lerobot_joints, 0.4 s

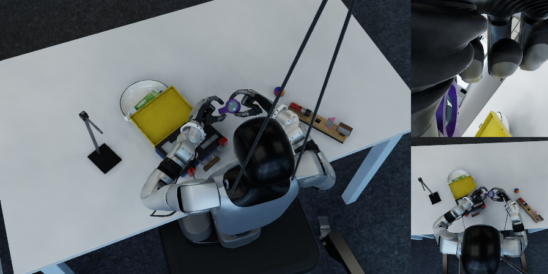R joints -2 -30 9 -16 -2 8 22, 310 -65 153, -1 100 -1, 97 1 26, 43, tips -38 67 132, -37 123 131, -32 75 77, -47 78 73, -57 80 60. L joints -24 33 -42 -18 -11 28 4, 316 -26 144, -4 -96 -26, 98 -8 15, 34, tips 12 73 133, 10 121 131, 14 82 77, 29 84 75, 42 84 66. Camera -418 243 1305, 49 -14 -86, -28 -96 0
{"right_j1.pos": -1.6, "right_j2.pos": -30.0, "right_j3.pos": 8.5, "right_j4.pos": -15.8, "right_j5.pos": -1.9, "right_j6.pos": 7.7, "right_j7.pos": 21.7, "right_grip.pos": 51, "right_thumb_x.pos": -38.1, "right_thumb_y.pos": 66.9, "right_thumb_z.pos": 132.1, "right_index_x.pos": -36.7, "right_index_y.pos": 123.3, "right_index_z.pos": 130.5, "right_middle_x.pos": -32.5, "right_middle_y.pos": 75.1, "right_middle_z.pos": 77.3, "right_ring_x.pos": -47.2, "right_ring_y.pos": 77.9, "right_ring_z.pos": 73.1, "right_little_x.pos": -56.9, "right_little_y.pos": 80.5, "right_little_z.pos": 59.7, "left_j1.pos": -23.7, "left_j2.pos": 33.1, "left_j3.pos": -42.1, "left_j4.pos": -17.6, "left_j5.pos": -10.8, "left_j6.pos": 27.7, "left_j7.pos": 4.4, "left_grip.pos": 40, "left_thumb_x.pos": 11.9, "left_thumb_y.pos": 73.0, "left_thumb_z.pos": 132.8, "left_index_x.pos": 10.5, "left_index_y.pos": 120.6, "left_index_z.pos": 130.9, "left_middle_x.pos": 13.9, "left_middle_y.pos": 81.8, "left_middle_z.pos": 76.6, "left_ring_x.pos": 29.1, "left_ring_y.pos": 83.9, "left_ring_z.pos": 74.7, "left_little_x.pos": 42.4, "left_little_y.pos": 84.4, "left_little_z.pos": 66.1}

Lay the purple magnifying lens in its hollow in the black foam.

{"right_j1.pos": -1.5, "right_j2.pos": -30.0, "right_j3.pos": 8.5, "right_j4.pos": -15.9, "right_j5.pos": -1.9, "right_j6.pos": 7.9, "right_j7.pos": 21.6, "right_grip.pos": 0, "right_thumb_x.pos": -38.0, "right_thumb_y.pos": 66.8, "right_thumb_z.pos": 132.2, "right_index_x.pos": -36.7, "right_index_y.pos": 123.0, "right_index_z.pos": 130.5, "right_middle_x.pos": -32.5, "right_middle_y.pos": 75.1, "right_middle_z.pos": 77.3, "right_ring_x.pos": -47.2, "right_ring_y.pos": 77.9, "right_ring_z.pos": 73.0, "right_little_x.pos": -56.9, "right_little_y.pos": 80.5, "right_little_z.pos": 59.7, "left_j1.pos": -23.8, "left_j2.pos": 32.7, "left_j3.pos": -42.5, "left_j4.pos": -17.3, "left_j5.pos": -10.5, "left_j6.pos": 27.8, "left_j7.pos": 4.6, "left_grip.pos": 0, "left_thumb_x.pos": 14.2, "left_thumb_y.pos": 81.1, "left_thumb_z.pos": 129.4, "left_index_x.pos": 12.0, "left_index_y.pos": 109.9, "left_index_z.pos": 128.0, "left_middle_x.pos": 14.0, "left_middle_y.pos": 81.8, "left_middle_z.pos": 76.6, "left_ring_x.pos": 29.1, "left_ring_y.pos": 83.9, "left_ring_z.pos": 74.7, "left_little_x.pos": 42.4, "left_little_y.pos": 84.4, "left_little_z.pos": 66.2}
